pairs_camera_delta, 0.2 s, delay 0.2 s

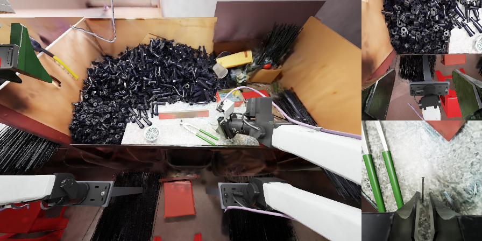R 180 42 534, -50 -7 86, 72 -59 37, 14. L -406 -117 303, 4 6 100, 100 1 -4, 87. Camera 505, -1 -52 -86

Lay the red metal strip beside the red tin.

R: position x=-29 y=-33 z=-27 rotation rx=-13.6 ry=+3.1 rz=+15.5 grip=+17 | L: position x=+0 y=+0 z=+0
